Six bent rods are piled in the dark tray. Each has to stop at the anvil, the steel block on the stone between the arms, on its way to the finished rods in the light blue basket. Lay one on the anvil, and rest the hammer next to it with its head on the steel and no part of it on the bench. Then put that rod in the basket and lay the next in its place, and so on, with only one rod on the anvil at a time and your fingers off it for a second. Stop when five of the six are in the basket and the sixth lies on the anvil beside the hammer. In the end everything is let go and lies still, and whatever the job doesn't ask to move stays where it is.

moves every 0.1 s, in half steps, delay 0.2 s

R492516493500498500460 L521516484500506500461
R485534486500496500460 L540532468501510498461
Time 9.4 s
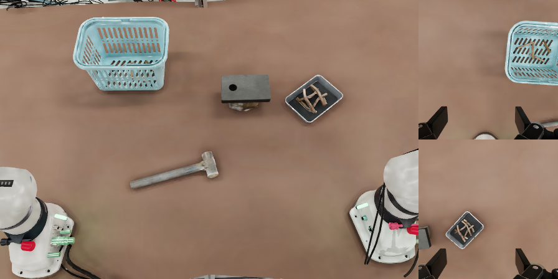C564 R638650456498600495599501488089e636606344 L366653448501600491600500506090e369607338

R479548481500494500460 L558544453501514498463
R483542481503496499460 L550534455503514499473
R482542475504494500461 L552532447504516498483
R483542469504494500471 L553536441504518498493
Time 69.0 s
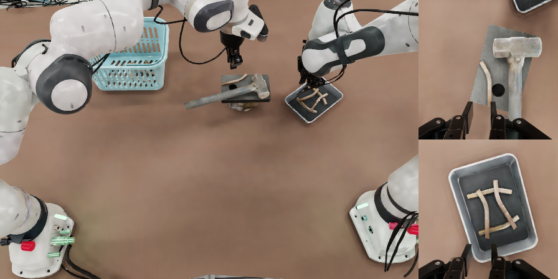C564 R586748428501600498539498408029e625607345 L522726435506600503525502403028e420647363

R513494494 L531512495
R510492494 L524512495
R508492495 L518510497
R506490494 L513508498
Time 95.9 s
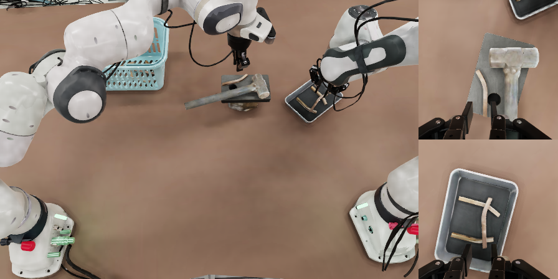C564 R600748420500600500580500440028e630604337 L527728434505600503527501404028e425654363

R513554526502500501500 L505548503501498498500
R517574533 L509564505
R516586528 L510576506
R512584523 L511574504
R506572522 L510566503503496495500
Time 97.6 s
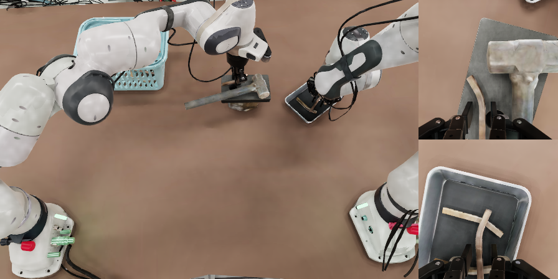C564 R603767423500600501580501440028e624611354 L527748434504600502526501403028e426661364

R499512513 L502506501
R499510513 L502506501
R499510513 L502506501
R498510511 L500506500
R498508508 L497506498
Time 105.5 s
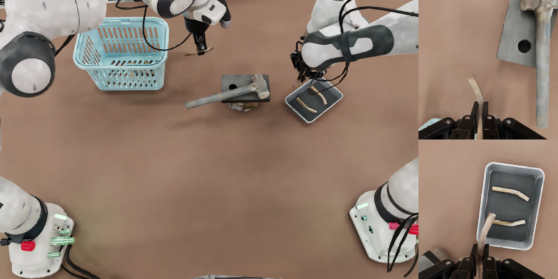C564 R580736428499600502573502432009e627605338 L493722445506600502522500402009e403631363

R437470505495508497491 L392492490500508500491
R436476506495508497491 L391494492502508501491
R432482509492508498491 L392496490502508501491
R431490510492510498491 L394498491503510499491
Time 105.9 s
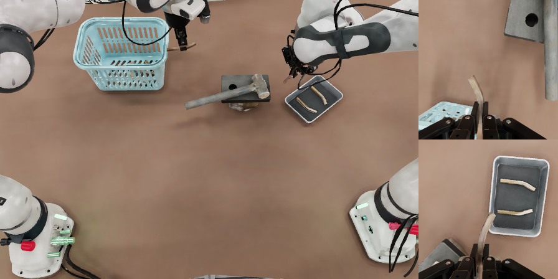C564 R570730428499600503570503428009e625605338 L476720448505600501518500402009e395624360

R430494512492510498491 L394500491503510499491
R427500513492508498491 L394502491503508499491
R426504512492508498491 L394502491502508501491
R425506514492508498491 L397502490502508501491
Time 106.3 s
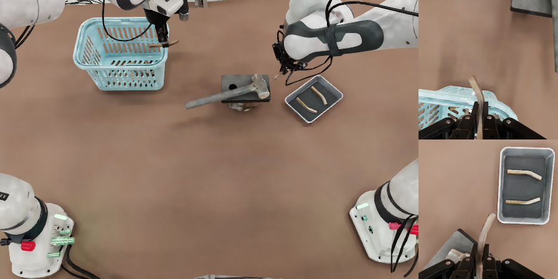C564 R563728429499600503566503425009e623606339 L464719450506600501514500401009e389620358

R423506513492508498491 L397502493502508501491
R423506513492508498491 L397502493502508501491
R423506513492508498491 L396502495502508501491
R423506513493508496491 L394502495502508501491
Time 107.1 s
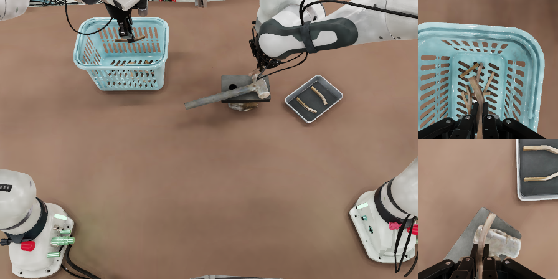C564 R543728432499600503559503420009e616610347 L434719456506600499506499400009e379615353

R427516510492508498491 L407524492502506501491
R428522511492506498491 L422542494502506501491
R431526510492506498491 L433556495504506500491
R443530510492506498492 L456578492504506500491
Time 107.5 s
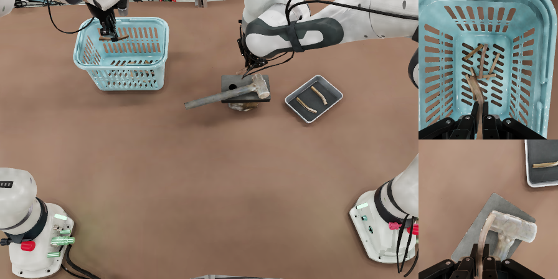C564 R534729433498600503556503417009e611613352 L420721458506600500504500400009e376614352

R453530509492504498491 L476596490
R463528508494504499491 L487598490
R471526506494502499491 L493602491
R476526505 L492602493
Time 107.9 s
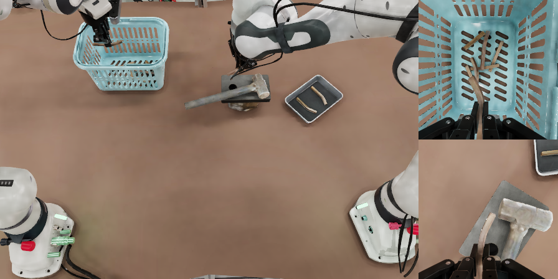C564 R527732434498600503554503416009e607616355 L414731459507600501502501400009e374615354

R476526505 L491604492504504505491
R479538504 L492602490504502505491
R481548505 L494594490504502505491
R482552503 L494582490
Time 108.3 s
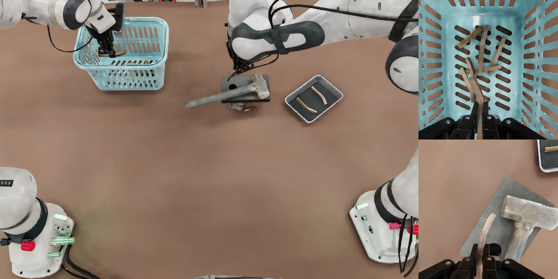C564 R525735435499600502553502415009e605619358 L413747459509600501501501400009e373620361

R481550505 L496568491
R484542504 L496554491
R484530504 L496536491501498505491
R484528504 L496528491501498505491
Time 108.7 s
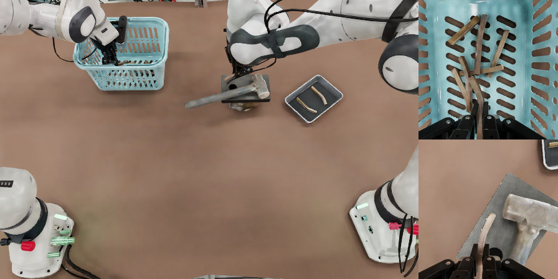C564 R525741435500600502553502415009e603620360 L413757459509600501500501400009e373624365

R486526504 L498524492501498505491
R486528504 L497524494504498505491
R486530504 L499524495504498505491
R490530501 L496526491
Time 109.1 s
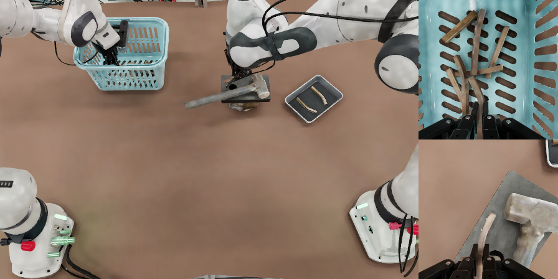C564 R524743435499600501553502415009e603622361 L413761459508600500500500400009e373626367

R493528496496502500492 L495524485500498504491
R496526495 L496522484499498506491
R496520495 L496516484
R495516497 L496512486
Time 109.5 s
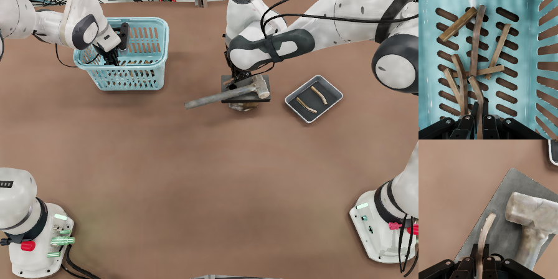C564 R525746435500600501553501415009e602623362 L413764458508600500500500400009e374627368

R494512499 L497508489
R494512499 L496506491
R494512499 L496506491
R494510499 L496506491
R493508500 L497504489
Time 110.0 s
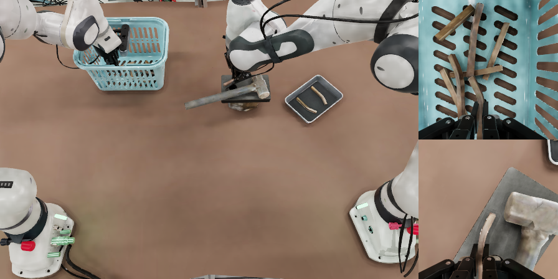C564 R525747434500600500553500415009e602623362 L413764458508600500500500400009e374627369

R493504500 L499504490
R493500500 L500502493
R493500500 L499500495
R494500499
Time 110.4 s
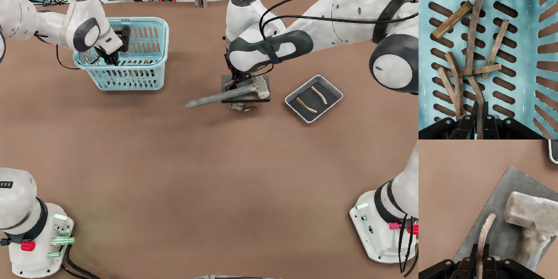C564 R525748434500600500553500415009e601623362 L412765457505600500501500400009e374628369

R494500499 L501496498
R495500497 L498496499
R498500496 L498494499
R500500496 L498494499
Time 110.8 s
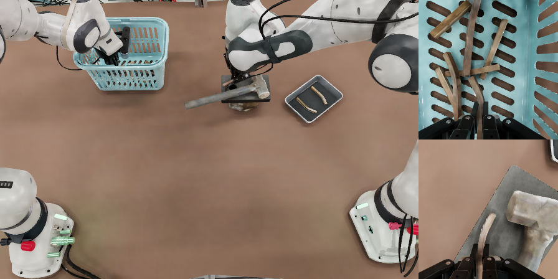C564 R524748435500600500553500415009e601624363 L412766457506600500501500400009e374627369

R502500497 L498496499
R502500497 L499496497
R502500497
R502500497
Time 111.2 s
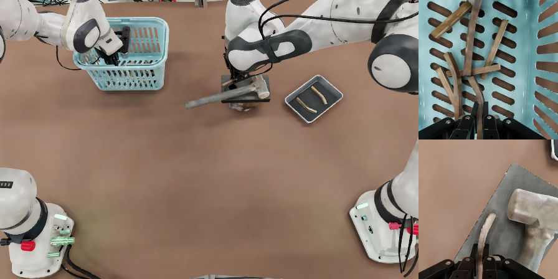C564 R524748435499600500552500415009e601624363 L412765457506600501501500400009e374627368

R502500497
R504500498
R504500498
R504500498
R504500498
R504500498
R504500498498500499520 L502500501500500500514
R504500498498500499520 L500500500500500500512
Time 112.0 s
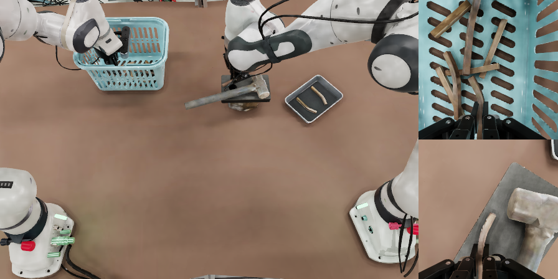C564 R523748435499600500552500415009e601624363 L412765457505600501501500400009e374627368

R503500499498500499519 L500500500500500500512
R501502503500498500509
R501500505
R501500505
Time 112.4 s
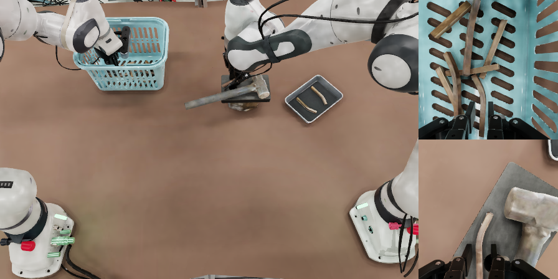C564 R524748434500600499552499415028e601624363 L412765457506600501501501400021e374627368

R500500504
R500500504
hold
hold
hold
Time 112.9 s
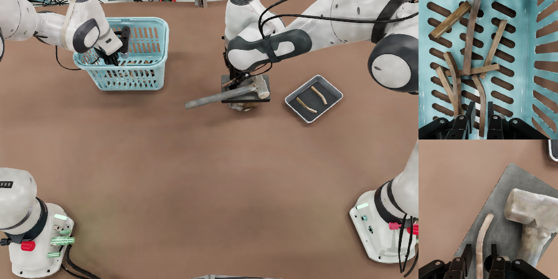C564 R524748434500600499553499415028e601624363 L412765457506600501501501400021e374627368

R499462502 L500456500
R499424502 L500412500
R505418499502496501500 L498386499498500499507
R514422492500492500500 L499376495497500501507
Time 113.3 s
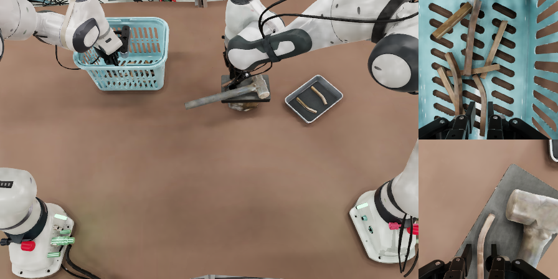C564 R523747435500600499553499415028e602623362 L412762457506600501501501400021e374625366

R523436485500490500500 L501382491497500498506
R535452481498484499500 L503392488
R544460477498480499500 L504400489495500497500
R553466473499478497500 L504404489495500497500
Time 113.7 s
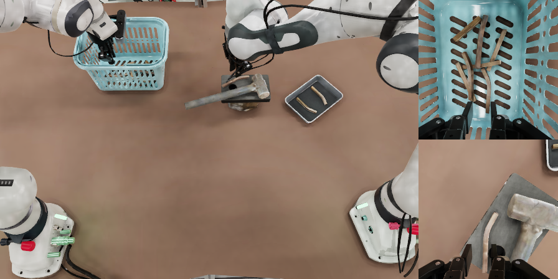C564 R524738436499600500557500418028e604621360 L412745458504600503502503400028e373619359

R569468469501470498500 L510406492494498494500
R582470463500462500500 L516406493494496494500
R591474461500456500500 L535420493494496494500
R593478460502454501500 L553432489496494495500
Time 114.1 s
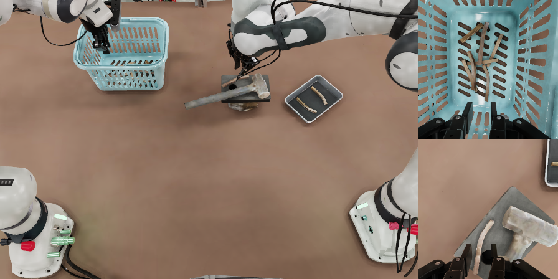C564 R529735435500600499568499426028e607618358 L411731457503600503504503400028e374614352

R584482464503458502500 L578454486494492494500
R571486466503462502500 L596470483494490494500
R563488468503466502500 L604480480494488494500
R557490471505468503500 L606488481494488494500
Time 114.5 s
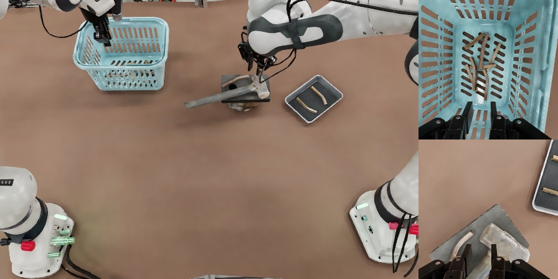C564 R542733432501600497584497446028e613613354 L419721455503600503508503400028e375612348

R556490473504468505500 L607494484494486494500
R555490474504468505500 L606498486495486497500
R556490475505468503500 L607502489495486497500
R555492477505468503500 L607504491495488497500
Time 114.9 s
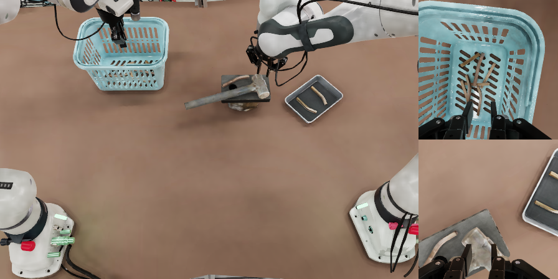C564 R548733430502600497591497459028e616611351 L431719452504600504513503401028e378612348

R554492476505470503500 L604506494494488499500
R552494475505470503500 L603506496494488499500
R554496476505470503500 L604506497496486500500
R553498478505468503500 L606506498496486500500
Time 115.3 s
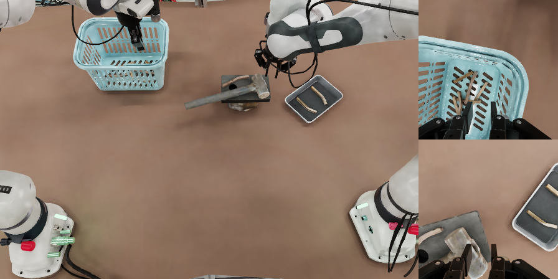C564 R556734429502600497597497477028e619609347 L448719448505600504521502402028e383613350

R553500478507468504500 L607508496496486500500
R553500478506468506500 L607508496496486500500
R553502478505470503500 L607510496496486500500
R554502479505470503500 L607512496496488500500
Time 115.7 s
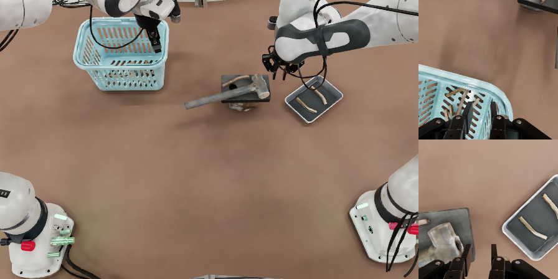C564 R562735427502600497600498495028e621608345 L462718445506600504528502404028e387616352

R554504483507470504500 L607514496495488501500
R554506483507470504500 L607516496495488501500
R554508483507470504500 L607518496496486500500
R554510483505468503500 L609522497496486500500
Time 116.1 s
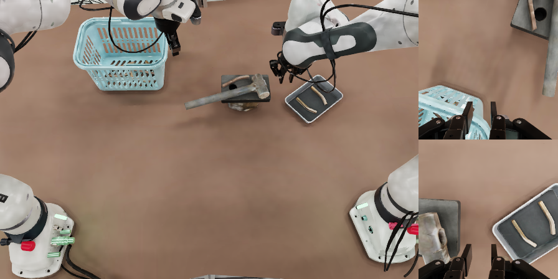C564 R568737425502600497600499509028e622607343 L475719443505600504534502406028e392619355

R552510482505468503500 L606524498497486501500
R552512482505470503500 L606526498496488502500
R553514485507470504500 L606528498496488502500
R553514485507470504500 L608528499496488502500
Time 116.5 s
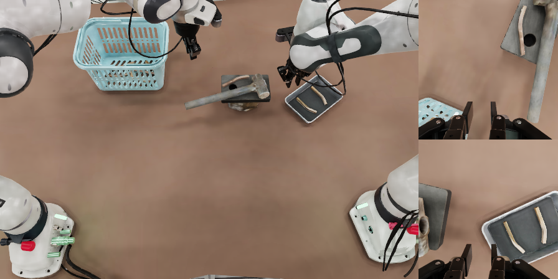C564 R575741424502600496596499526028e624606342 L489720440506600504540502408028e399625358

R554516483507470504500 L608528499497488501500
R557516482507470504500 L608528499497488501500
R554516483507470504500 L602528500497490501500
R543508486508478502500 L580524503499492502500
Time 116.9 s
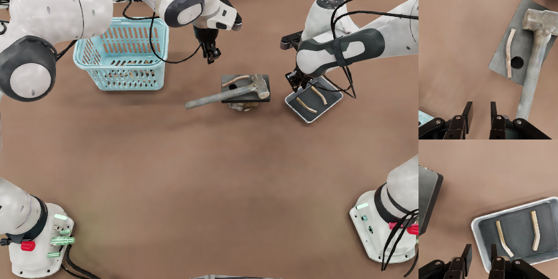C564 R581745422502600496591500542028e625606342 L504723437506600504546501411028e407632361

R538504487508482502500 L570524504499494502500
R535502488508484502500 L560522505498494503500
R534500490506486501500 L555518505
R534500490506488501500 L552518503
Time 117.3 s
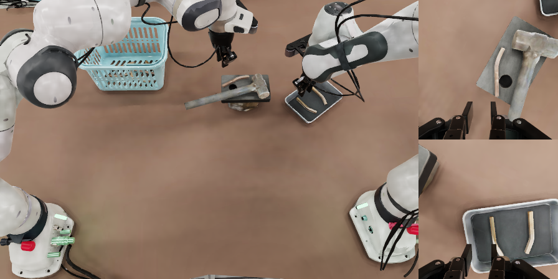C564 R587749421501600497584501554028e626606342 L515725436506600504550501413028e415640362

R530498492508490502500 L547518502499498502500
R527498493508492502500 L541518501
R525496494508494502500 L537516501
R523494493508494502500 L534516501499498502500
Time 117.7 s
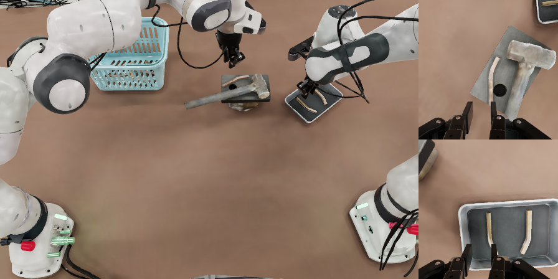C564 R590750420502600497581501559028e626606342 L520726435505600503551500414028e419645363

R522494494508494502500 L533514499
R522494494506494501500 L533516499
R519492495506498501500 L526514499
R516490496506500501500 L522514499
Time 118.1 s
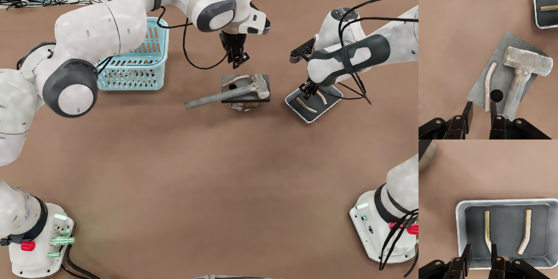C564 R591752420502600497578501562028e626606342 L523726435505600503552500415028e422650363

R514490496508500502500 L514512499
R514488496508500502500 L512512500
R514488496508500502500 L511512497
R514488496506502501500 L511512497
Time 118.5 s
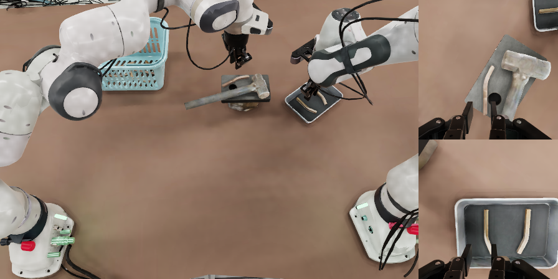C564 R592752420502600497578501563028e626606342 L525727436506600503552500415028e424652363

R510488494 L513508498
R505490496 L511502502
R500494496 L507496504
L501494505
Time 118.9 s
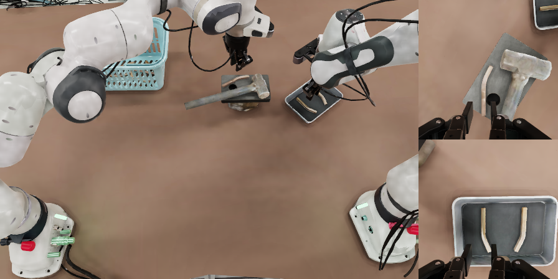C564 R594751419501600499578500562028e627605340 L526729435504600503552500415028e425654362

R496502500 L498494503
R496504502 L497496501
R496504502
R498504503
